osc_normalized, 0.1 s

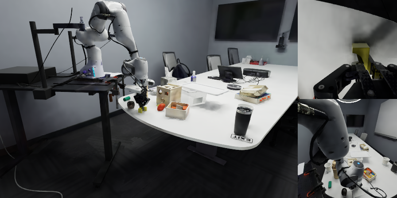R 431 -292 25, 0 1 -100, -84 54 1, 14. Camera 612 -1441 490, -11 94 -32, 99 11 0

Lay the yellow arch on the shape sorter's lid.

[-0.012, 0.011, 0.104, 0.000, 0.000, 0.000, 1.00]
